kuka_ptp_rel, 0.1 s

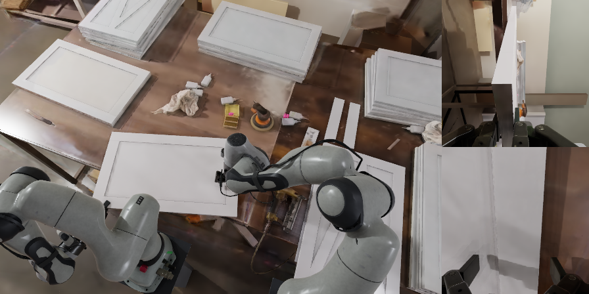R joints -6 43 48 -121 -41 135 53, 375 92 19, -13 -4 -99, 29 -96 0, 88. L joints 93 58 20 -124 -63 75 98, 98 583 8, 98 -19 0, 0 0 100, 17. Camera -43 -15 1203, 44 17 -88, 36 -93 0

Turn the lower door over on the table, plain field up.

R: PTP_REL {A1 0.07, A2 0.14, A3 -0.04, A4 0.22, A5 0.00, A6 0.09, A7 0.04}
R: GRIP(83.8)
L: GRIP(0.2)
